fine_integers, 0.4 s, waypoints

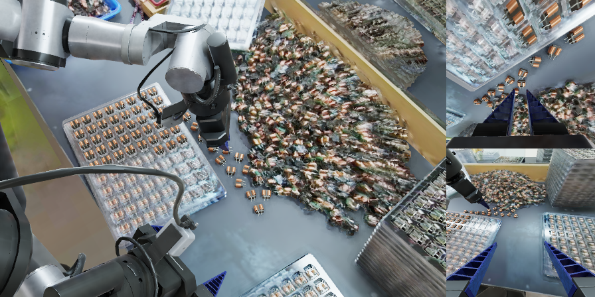R 245 -215 131, 81 12 -57, 13 -99 -3, 103. L 443 -9 38, 13 -11 -99, 63 78 -1, 27. Camera 115 -467 914, 30 44 -85, 82 -57 0
24537,-21545,13067,-27096,-1660,-14056,10340,44297,-883,3805,9885,28131,-960,2674

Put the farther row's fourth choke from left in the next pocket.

24537,-21545,13067,-27096,-1660,-14056,10340,44467,-620,1902,9859,28136,-917,2632
